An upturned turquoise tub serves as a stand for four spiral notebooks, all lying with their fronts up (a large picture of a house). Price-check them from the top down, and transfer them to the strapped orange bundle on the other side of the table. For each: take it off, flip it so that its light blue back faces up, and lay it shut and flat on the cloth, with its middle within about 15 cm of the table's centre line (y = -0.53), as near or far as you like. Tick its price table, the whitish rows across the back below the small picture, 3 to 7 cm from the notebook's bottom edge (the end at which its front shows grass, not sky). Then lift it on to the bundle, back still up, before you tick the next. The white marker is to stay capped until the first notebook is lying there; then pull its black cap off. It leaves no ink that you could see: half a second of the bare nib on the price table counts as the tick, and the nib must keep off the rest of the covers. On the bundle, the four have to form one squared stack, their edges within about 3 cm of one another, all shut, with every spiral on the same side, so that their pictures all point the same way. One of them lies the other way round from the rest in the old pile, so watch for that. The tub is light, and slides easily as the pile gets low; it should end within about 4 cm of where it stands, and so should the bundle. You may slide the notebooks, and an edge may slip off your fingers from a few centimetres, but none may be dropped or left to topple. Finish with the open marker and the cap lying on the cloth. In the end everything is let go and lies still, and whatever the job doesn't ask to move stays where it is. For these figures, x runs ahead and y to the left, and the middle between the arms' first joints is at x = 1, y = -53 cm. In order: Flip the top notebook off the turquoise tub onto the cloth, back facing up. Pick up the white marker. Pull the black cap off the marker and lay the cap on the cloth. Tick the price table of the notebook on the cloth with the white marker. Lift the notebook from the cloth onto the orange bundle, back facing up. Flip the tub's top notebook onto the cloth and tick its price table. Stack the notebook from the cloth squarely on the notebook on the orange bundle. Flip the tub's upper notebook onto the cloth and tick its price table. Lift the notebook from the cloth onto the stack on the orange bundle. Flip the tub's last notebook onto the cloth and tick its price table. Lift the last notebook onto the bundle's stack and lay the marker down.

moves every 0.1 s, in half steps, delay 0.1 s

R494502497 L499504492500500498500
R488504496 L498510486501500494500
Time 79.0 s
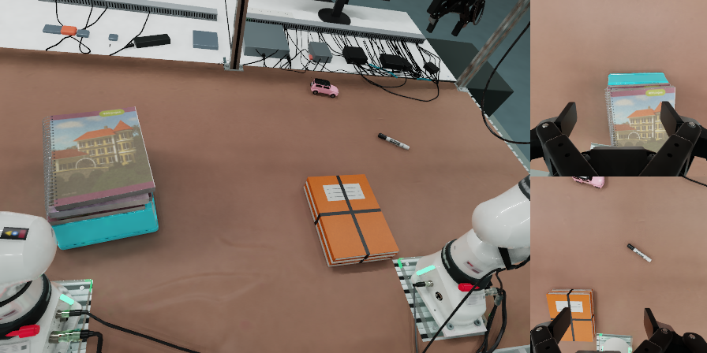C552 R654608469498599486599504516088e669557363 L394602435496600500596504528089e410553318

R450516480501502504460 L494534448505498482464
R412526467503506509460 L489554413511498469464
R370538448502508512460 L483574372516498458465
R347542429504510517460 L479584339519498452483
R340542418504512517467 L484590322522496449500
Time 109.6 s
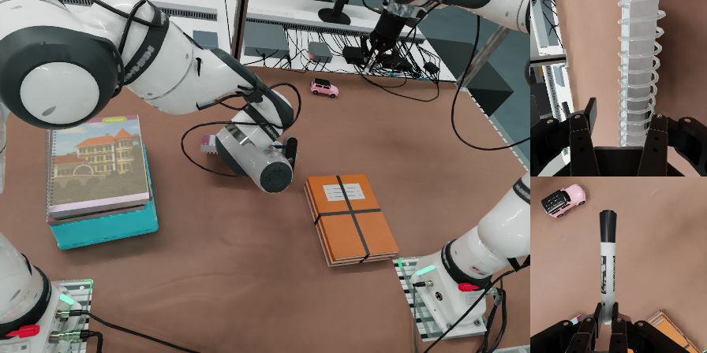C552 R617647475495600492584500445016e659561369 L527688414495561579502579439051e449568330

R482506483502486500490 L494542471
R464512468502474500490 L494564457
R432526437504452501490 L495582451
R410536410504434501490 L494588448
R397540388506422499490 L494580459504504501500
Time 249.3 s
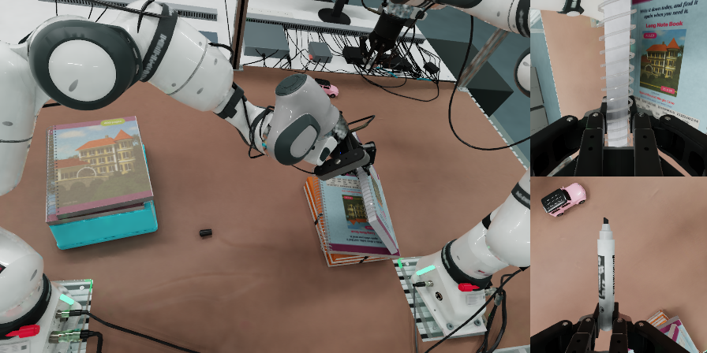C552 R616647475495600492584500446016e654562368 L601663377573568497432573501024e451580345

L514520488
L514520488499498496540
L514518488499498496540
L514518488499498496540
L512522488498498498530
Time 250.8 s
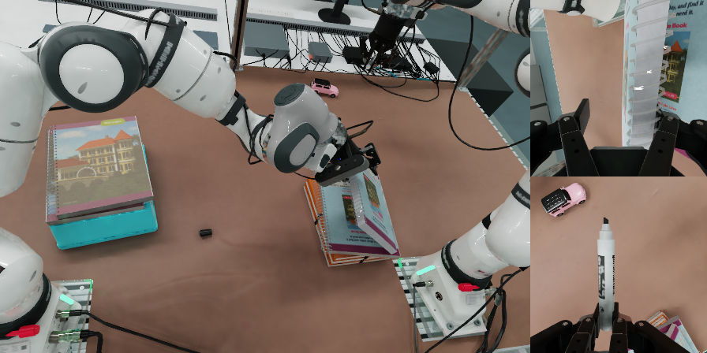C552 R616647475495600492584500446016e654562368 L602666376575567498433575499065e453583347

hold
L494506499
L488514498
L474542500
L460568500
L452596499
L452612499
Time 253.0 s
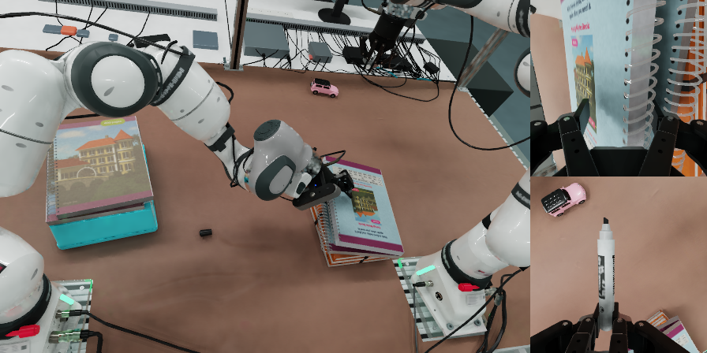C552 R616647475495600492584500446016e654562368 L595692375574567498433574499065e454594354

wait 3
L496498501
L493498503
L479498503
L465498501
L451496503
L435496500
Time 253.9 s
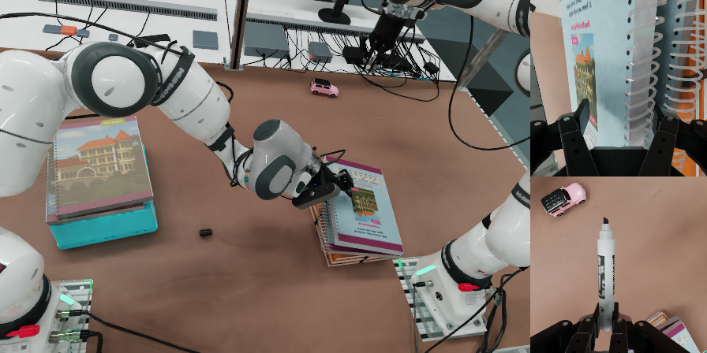C552 R616648475495600492584500446016e654562368 L595692376574567499433574499065e453594355

L420494494
L411490489
L399464485499500510500
L391438482499498518500
L384394481501494533500
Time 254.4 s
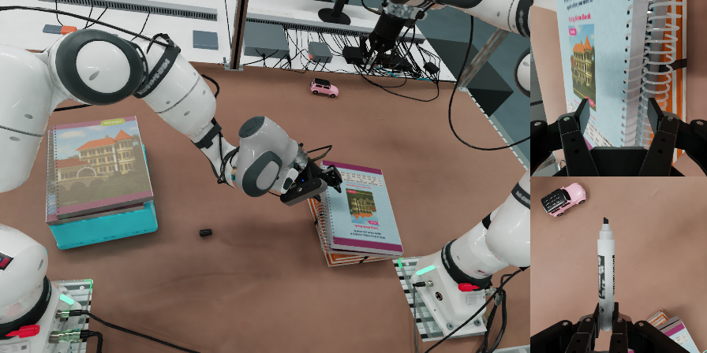C552 R616648475495600492584500446016e654562368 L586691379575566499434575498065e446589354

L376362477499488546500
L362352477497480560500
L347352481498474566500
L322380504500456569488
L302410527502440567488
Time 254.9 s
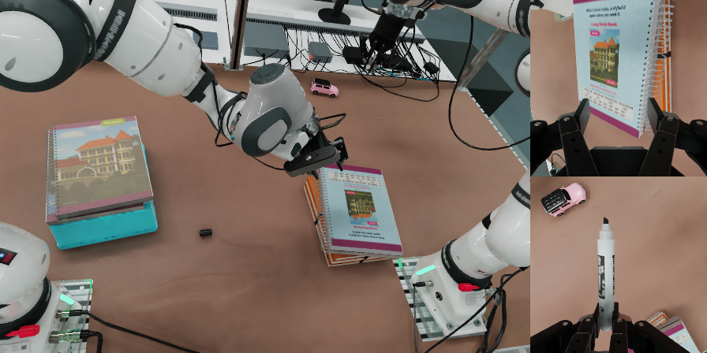C552 R616648475495600492584500446016e654562368 L575663377559581501419559495065e439567337

R489502492502500502490 L286440549504424565488
R478504487504498503490 L278462562508416566500
R435510464509494509490 L278472568508410566500
R395514442514490514490 L285470571509408564500
R362516419517488519490 L293462572509408562500
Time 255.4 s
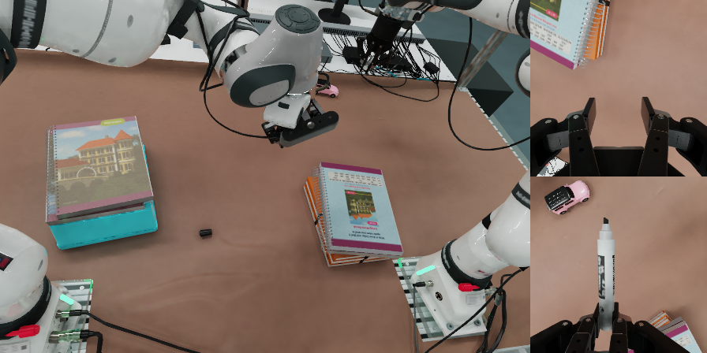C552 R610650474493600495586503448016e654561365 L539648388512597523414522454053e432554313

R347516400519488521490 L301456571511408560500
R346516394521488523490 L301458559507408550500
R350516395521490523490 L305466546505410537500
R354518397519490523490 L300484523500408514500
R355518400519490523490 L289494503498406498500
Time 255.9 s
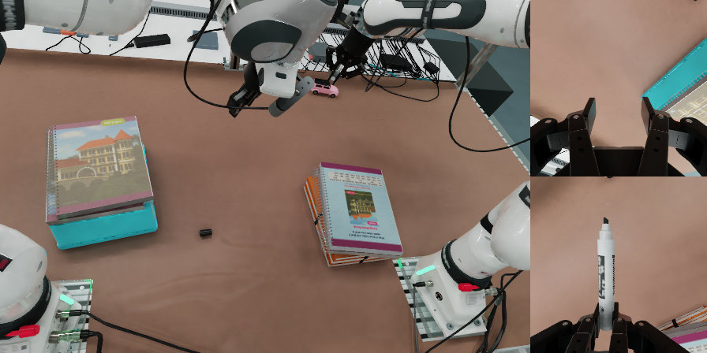C552 R580654457480598507590521461016e654557356 L507638399473594522447505415053e430553310

R355518404519490523490 L275498479498400484500
R354518407519490523490 L260494456500396476500
R354518407519490525490 L254492441502394472500
R354518409519490525490 L257496433504394470500
R353518411519490523490 L264502430505394468500
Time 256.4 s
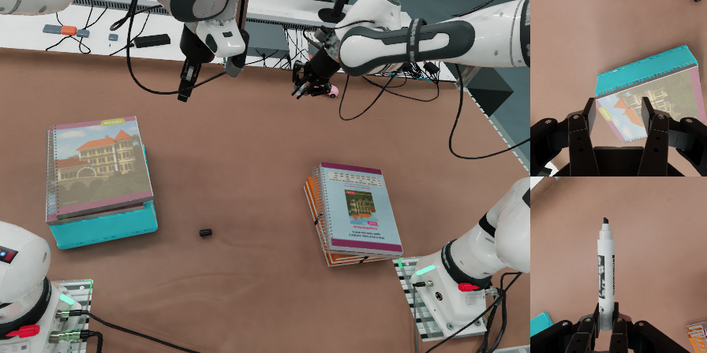C552 R551658440464592517589539475016e651556351 L470634401480598505505506400053e422551297

R351522417517490523490 L274510430503394468500
R346528420517490523490 L288518428501398466500
R341532424517490523490 L302524428499402464500
R337536425517490521490 L335540425494410459500
R333536425517490521490 L364552419490414456500
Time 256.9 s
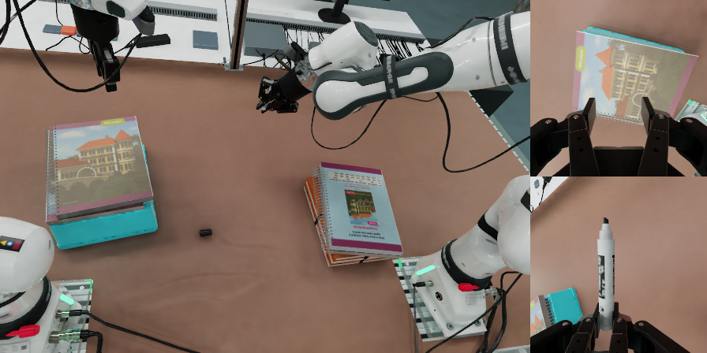C552 R527661424451584524584552489016e644558349 L435632395497600500556501417053e416552278

R327532428517488523490 L389564415487418452500
R322528431519488523490 L405570415486420447500
R321536437511488524490 L413572416484422445500
R319546441505486523490 L415570417484420443500
R320564449488484525490 L419566417485420441500
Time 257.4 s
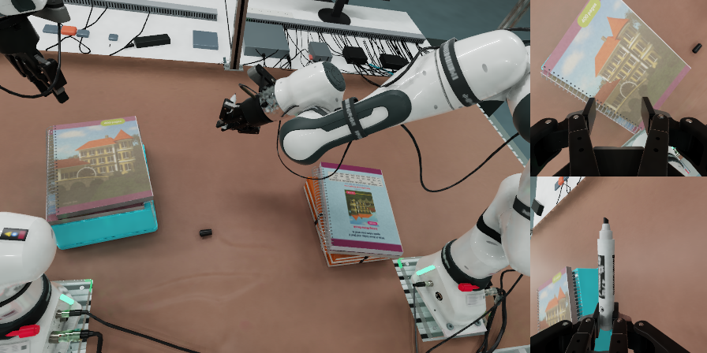C552 R496667405437573526576565504016e627569352 L409641385531595498585471457053e413554271

R320576459476484527490 L425562418483420441500
R328582476470484528490 L431558421483422439500
R333580491467484530490 L435556424483422439500
R356564501476490525490 L440558430481426437500
R376552502481494519490 L443562435481432437500
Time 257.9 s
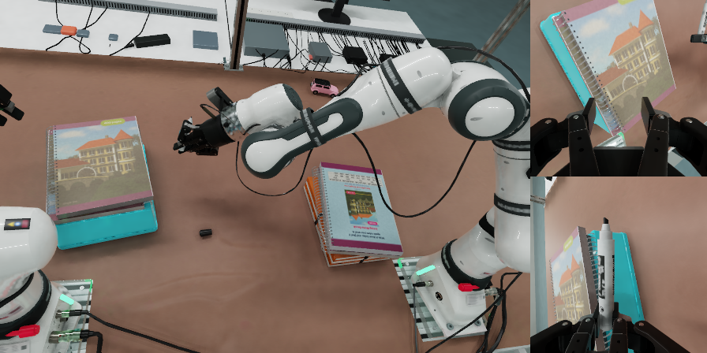C552 R470680394426566506567575500017e615587365 L390650374558580515581441499053e411554272

R405534500490498511490 L467576451488448430500
R427518491495498507490 L489588466495466422500
R449506490 L511604481509482414500
R465504493 L520608491512494417500
R476508498 L512594500509498437500
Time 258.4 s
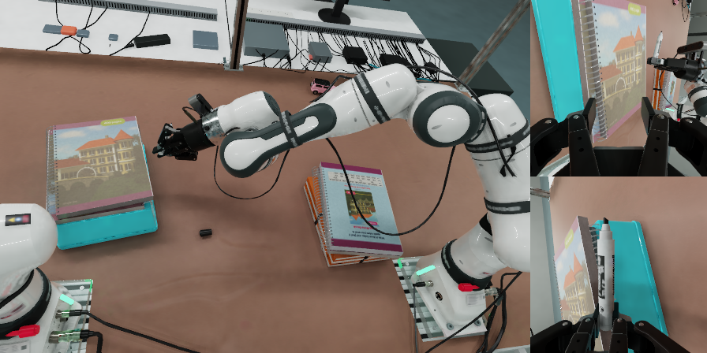C552 R460684394422563503563578497017e610600370 L385662367582546532545412512053e400553291

R482512501 L507596505509502441500
R483514504 L505570509507502453500
R486514502 L507574507513500441500
R486514502 L513568506514496444500
R488510502 L518566505514492445500
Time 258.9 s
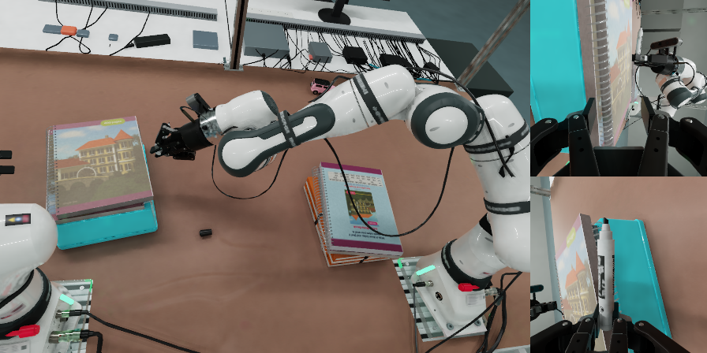C552 R459684394422563503563578498017e609601370 L387677368593521530521402505053e385563330

R492506501 L518550505510492461500
R496500499 L515526506506490473500
L509496507504490484500
R502496500 L503476509504490488500
R504496501 L499468506503488490500
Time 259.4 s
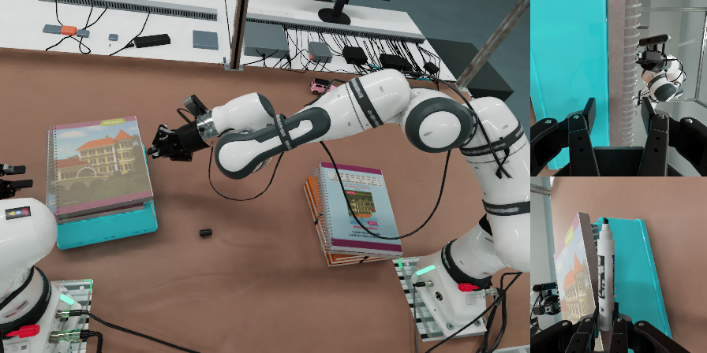C552 R457685394422562503562578498017e608603369 L390689369596504529504400502053e374581347

R504498499 L501468504503488492500
R504498499 L502470502503488492500
R504498499 L504470501501488492500
R504498499 L504474501501488492500
R504498499 L504480499501490494500
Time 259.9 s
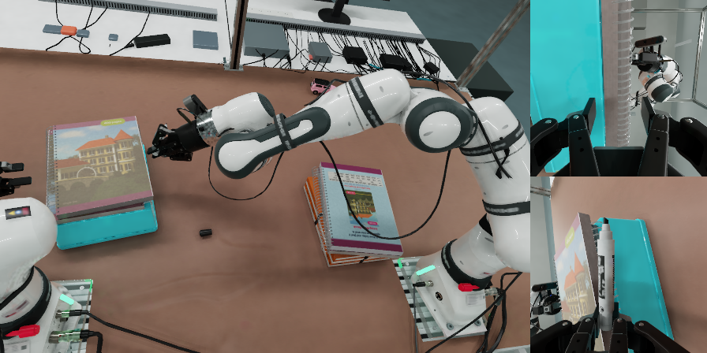C552 R457685394422562503562578498017e608603369 L389687369595501531501400500053e374581347

R504498499 L506486499500492498500
R504498499 L508490499
R504498499 L508494501
R504498499 L504500501
R504498499 L500506500
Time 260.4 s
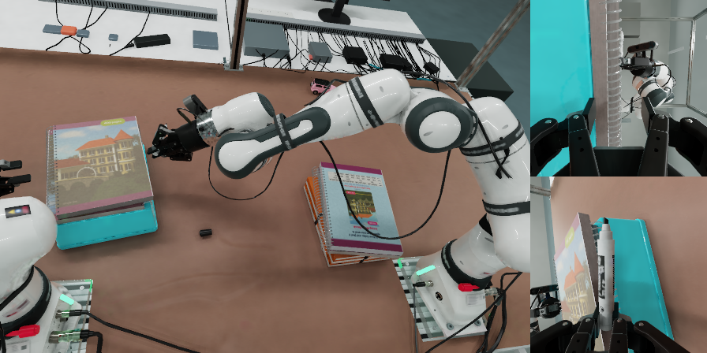C552 R457685394422562503562578498017e608603369 L390684369594499535499400499053e374579345

R504498499 L500510500
R504500499 L500510500
R504500499 L500506500
R504502499 L500504500
R504502499
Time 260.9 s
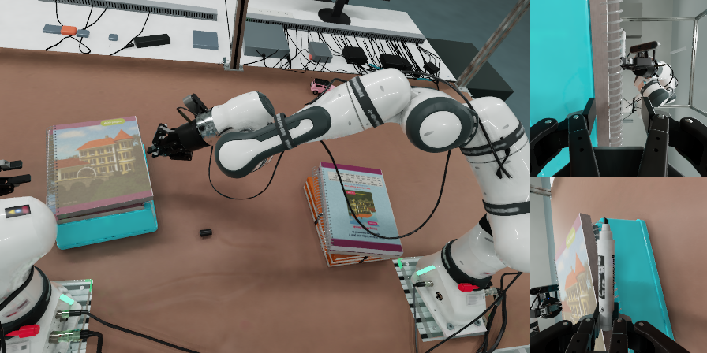C552 R457685394422563503563578498017e608603369 L390684369594500535500400500053e374579344

R504502499
R504500499
hold
hold
hold
hold
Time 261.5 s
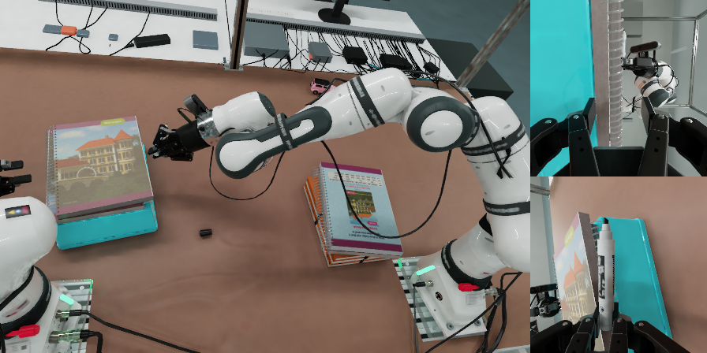C552 R458685394422563503563578498017e608602369 L390685369594500534500400500053e374579345

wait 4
R500500502 L502502500
R498500502 L504502503
R490500499 L517502507
R482500495 L530502513
R473500492 L538502514
R463500488 L544502515
R457500488 L541498512
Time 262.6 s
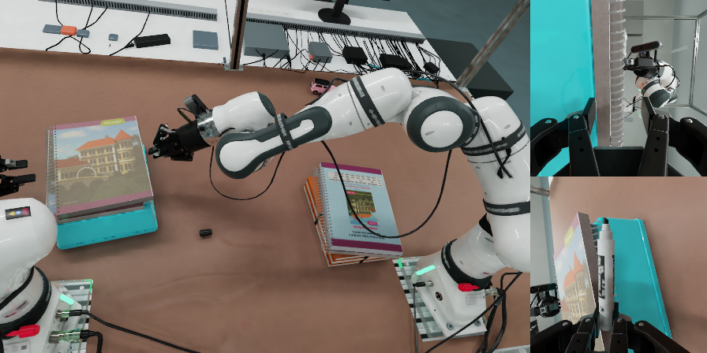C552 R458685394423563503563578498017e608602369 L393685371594501533500400501053e376579346

R453500487 L533496509
R453502489 L523492507
R455504493 L517490507
R454508495 L513488506
R452510495 L512488504
